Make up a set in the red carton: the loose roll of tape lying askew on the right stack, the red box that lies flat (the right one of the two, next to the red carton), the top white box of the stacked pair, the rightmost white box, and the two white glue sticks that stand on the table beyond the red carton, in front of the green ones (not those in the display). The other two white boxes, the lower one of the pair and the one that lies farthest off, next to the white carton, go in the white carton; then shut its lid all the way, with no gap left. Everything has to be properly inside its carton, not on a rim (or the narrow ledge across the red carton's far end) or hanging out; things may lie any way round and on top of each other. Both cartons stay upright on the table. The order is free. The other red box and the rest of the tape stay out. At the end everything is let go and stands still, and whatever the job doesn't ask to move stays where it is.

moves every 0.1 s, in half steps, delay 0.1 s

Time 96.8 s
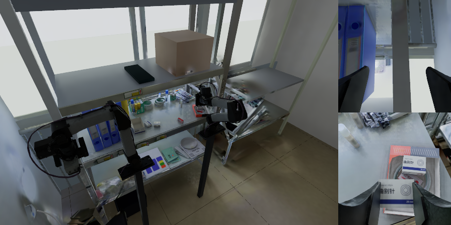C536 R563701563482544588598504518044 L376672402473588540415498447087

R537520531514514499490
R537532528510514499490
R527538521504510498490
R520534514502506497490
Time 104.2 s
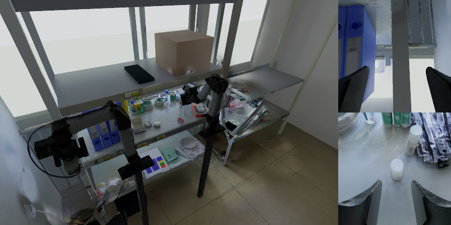C536 R530712582451542576584501554046 L376672402473588540415498447087

R487504522
R494504515
R495504513
R495506513
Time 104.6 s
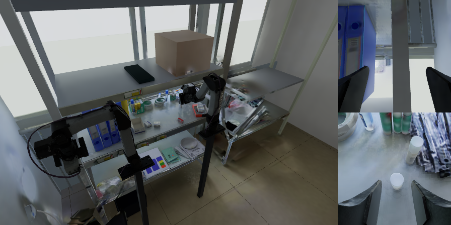C536 R528712586451542576584501554046 L376672402473588540415498447087

R494506515
R494506515
R495506513
R498506508
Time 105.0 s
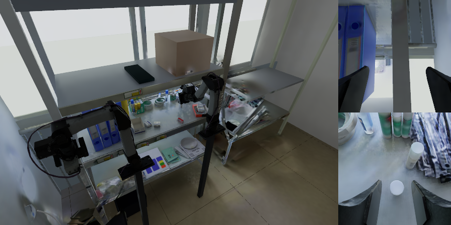C536 R526712588451542576584501554046 L376672402473588540415498447087

R501506503
R502504501498500499495
R502504501498500499495
R502504501498500499490
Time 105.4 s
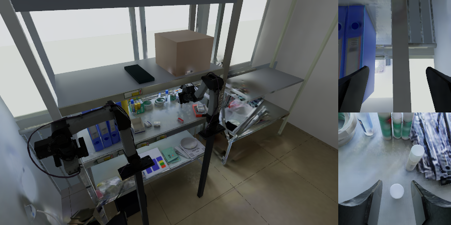C536 R526712589451542576584501554043 L376672402473588540415498447087

R503508499498500499490
R504508498498500499490
R504506498498500499490
R503502499498500499490
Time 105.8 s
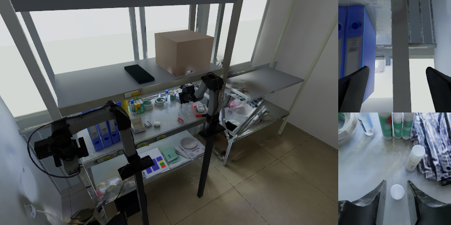C536 R526713589451542576584501554029 L376672402473588540415498447087

R503502499500500500490
R503502499500500500490
R503502499500500500490
R503502499500500500492
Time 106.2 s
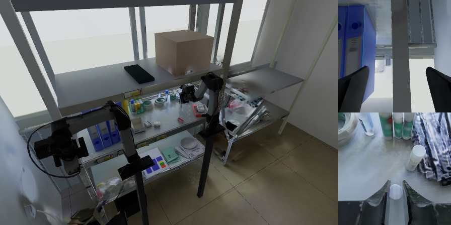C536 R526713589450542576584501554017 L376672402473588540415498447087

R501502498498500499495
R501502498500500500495
R501502498500500500505
hold
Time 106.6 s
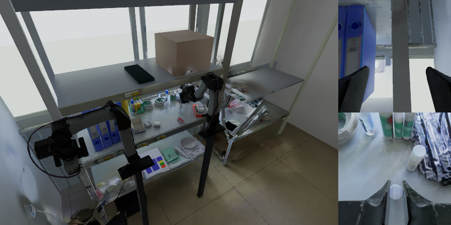C536 R525712589450542576584501554017 L376672402473588540415498447087

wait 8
R501502498
R502504497
R502504497
R501504498
hold
hold
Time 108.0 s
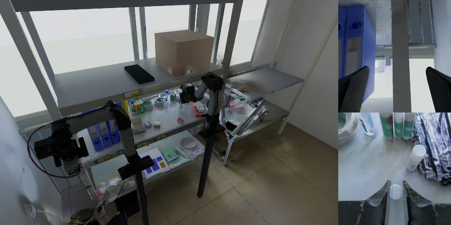C536 R526713589450542576584501554017 L376672402473588540415498447087

R520500482493506496500
R539500465489512491500
R562486450488522493500
R575474444490530494500
R564474461493530496500
R566474462494536499500
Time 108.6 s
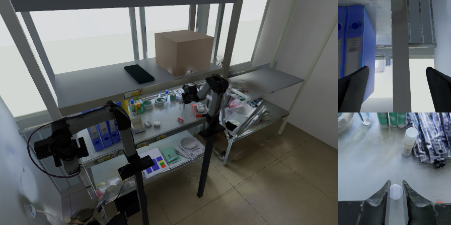C536 R532710582455544578587500550017 L376672402473588540415498447087

R572480456491538499500
R567486456491536499500
R570480455494538499500
R575484451492540498500
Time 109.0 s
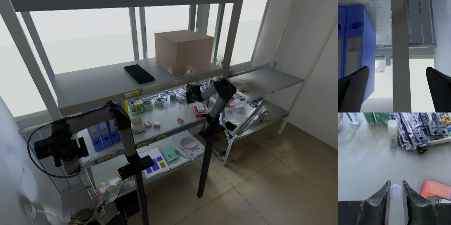C536 R540704577465544583592501538017 L376672402473588540415498447087

R571494454492536498500
R578494451492538498500
R585500446489542496500
R581504445489540496500
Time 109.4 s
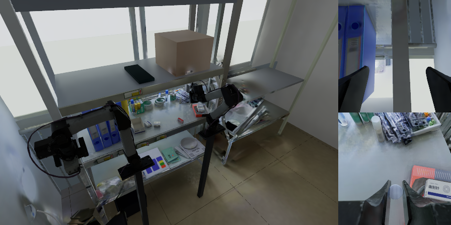C536 R549700571476543587597502526017 L376672402473588540415498447087

R585496446492542498500
R591494444493544496500
R587492447493542496500
R592486450498546499500
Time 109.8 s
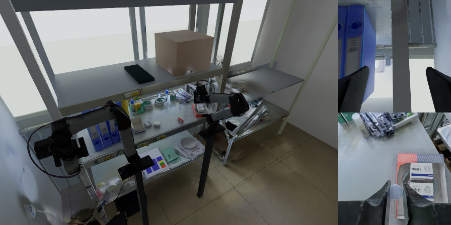C536 R558696564489542590599504511017 L376672402473588540415498447087

R597482453501550503500
R585480462501544503500
R585484469504546505500
R587488474508550507500
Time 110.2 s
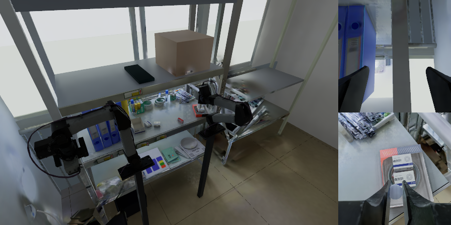C536 R568694558502540592600506495017 L376672402473588540415498447087

R571486481509542505500
R568502487507542504500
R564520489503540502500
R564528489503538502500
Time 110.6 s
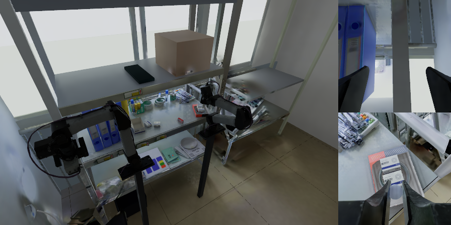C536 R575693557514537592598510480017 L376672402473588540415498447087

R554518490506534501500
R542508495510530503500
R536502498511526504500
R535502500511524504500
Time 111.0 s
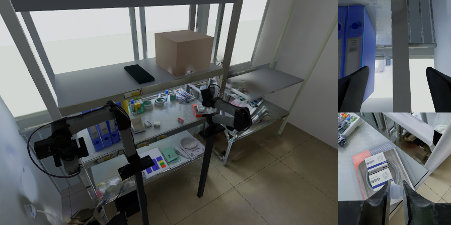C536 R580698556524538589595509470017 L376672402473588540415498447087

R534500501511524504500
R531498502511524504500
R530498501511524504500
R528496500510520503500
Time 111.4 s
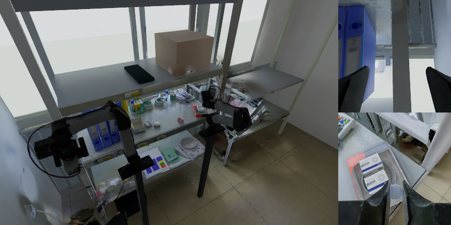C536 R582700556528537589593511466017 L376672402473588540415498447087

R526494499508518502500
R524492498506516501500
R520492498506514501500
R520492498506514501500
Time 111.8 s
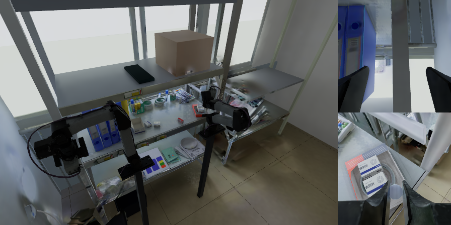C536 R583701557530536589592512464017 L376672402473588540415498447087

R520492498506514501500
R518494497504512500500
R511496497504510500500
R506496497
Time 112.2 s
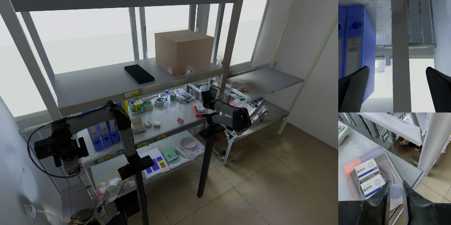C536 R585700556534534588591513460017 L376672402473588540415498447087

hold
hold
hold
R497504498
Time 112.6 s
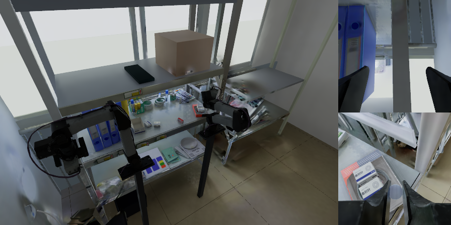C536 R586699556537533587589514457017 L376672402473588540415498447087

R496504500
R497504498
R498504499
hold
hold
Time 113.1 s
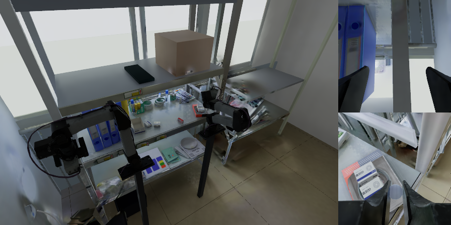C536 R586699556536533587589514457017 L376672402473588540415498447087

hold
R495510504496498500500
R494518510494498499500
R491528511490498497500
R489532515490498497500
R489528515492496498500
R489522515496498500500
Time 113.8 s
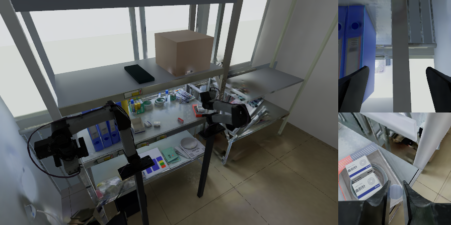C536 R586705556538538584590507456017 L376672402473588540415498447087

R489512515
R490510513499498502500
R491508511499498502500
R491512511497498501500
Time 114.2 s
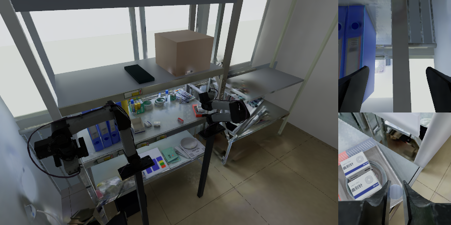C536 R585708557539540583590504456017 L376672402473588540415498447087

R492510509
R492512509499498502500
R492512509499498502500
R494508510
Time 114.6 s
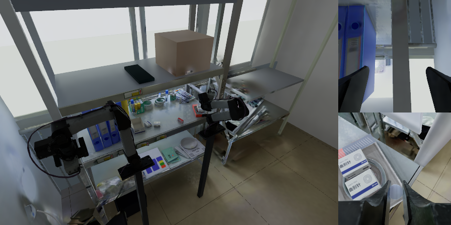C536 R585710557539541582590501456017 L376672402473588540415498447087

R494504510
R492498509
R493498508
R494500506
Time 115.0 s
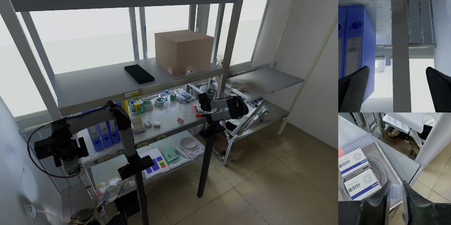C536 R585711558539542582590501456017 L376672402473588540415498447087

R494500506
R494500506
R495502504
R499500502
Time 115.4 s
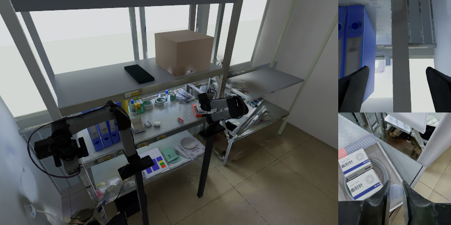C536 R584711558538542582590502457017 L376672402473588540415498447087

hold
hold
hold
hold
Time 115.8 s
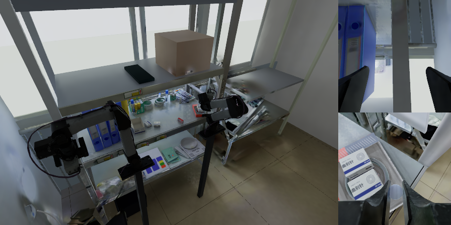C536 R584712558538542582590502457017 L376672402473588540415498447087

R500500500501500498527
R500500500499500497527
R500500500499500497518
hold
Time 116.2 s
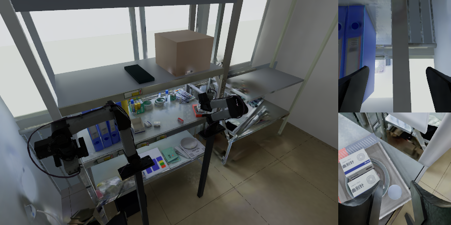C536 R584711559538542583590503457043 L376672402473588540415498447087

hold
hold
R504488498503500499518
R506478494506500501518
R507464492510502506512
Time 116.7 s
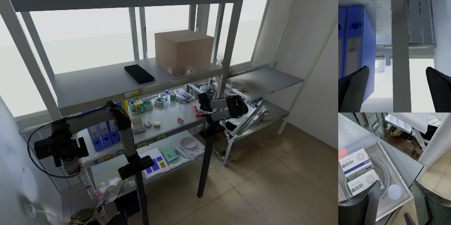C536 R584711559538542583591503458055 L376672402473588540415498447087

R507458492512502507500
R513456486508500498500
R518448485504500489500
R508426486503494479500
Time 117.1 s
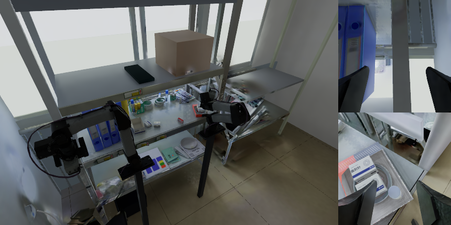C536 R585705558536536586591510459062 L376672402473588540415498447087

R496406491502490473500
R467412492500480472500
R451426492497474473500
R439460490491468472500
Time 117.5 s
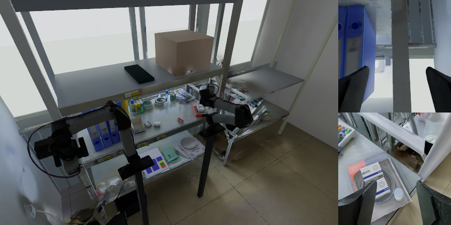C536 R580693558530530591595502468062 L376672402473588540415498447087

R433482488489468471500
R452490491491476476500
R449492488494478483500
R442490489495478485500
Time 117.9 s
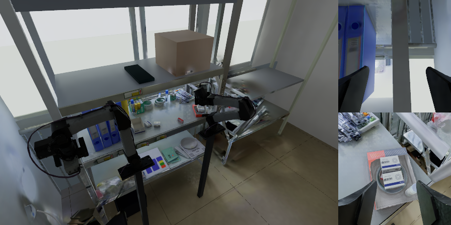C536 R569693556516532593599489488062 L376672402473588540415498447087

R435488488495476488500
R432492486494476490500
R430492482494478494500
R425492482493476496500
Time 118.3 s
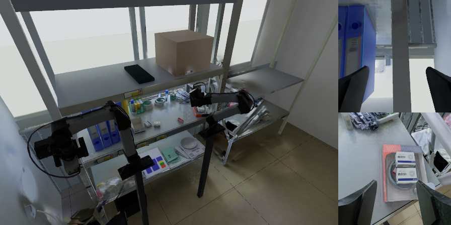C536 R558695554503536593598479505062 L376672402473588540415498447087

R422494480493478496488
R419498476492476498488
R411498471489474498492
R435492480493484505500
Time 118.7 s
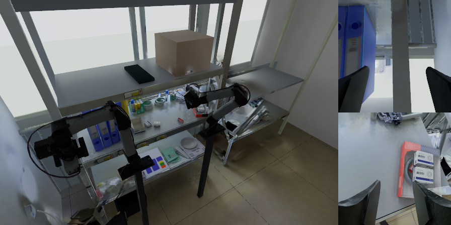C536 R546697550493541591594471521051 L376672402473588540415498447087

R431492476491484504489
R425496470488482500489
R408502460485476494493
R438502468488484497500
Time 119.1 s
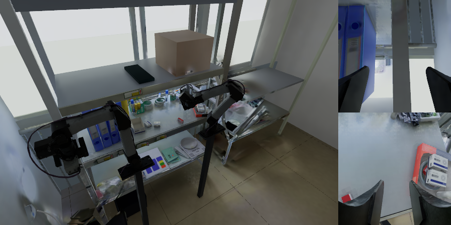C536 R535698546485545588589468531040 L376672402473588540415498447087

R442502464488484493488
R440504460488484488489
R423508453487480483493
R422510447488482481487
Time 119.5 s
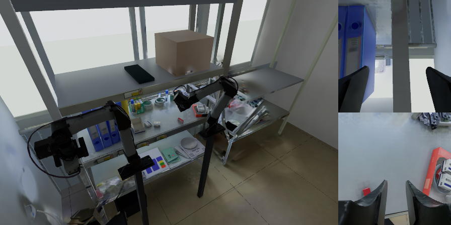C536 R524700541479550584584464542029 L376672402473588540415498447087

R427510446489484480488
R430510445489486480493
R435508445491488476490
R437506445496490472491
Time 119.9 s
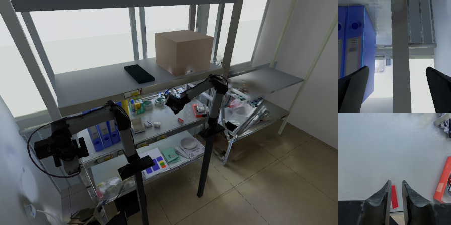C536 R511702534475555580575458552014 L376672402473588540415498447087

R448504451497492473500
R451502453503494472496
R455496455507496469500
R461494461508498470500
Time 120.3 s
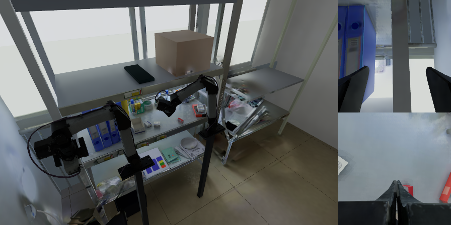C536 R497703526476558578566451557000 L376672402473588540415498447087

R461490468514500471500
R461482475519502472500
R471482483520504474500
R467478485522504474500
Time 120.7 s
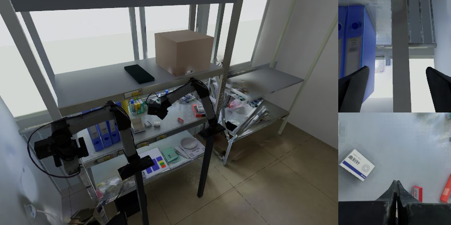C536 R485703519479558579560444558000 L376672402473588540415498447087

R465476489525504473500
R454476496527506474500
R459478503526508476500
R466480526523512481500
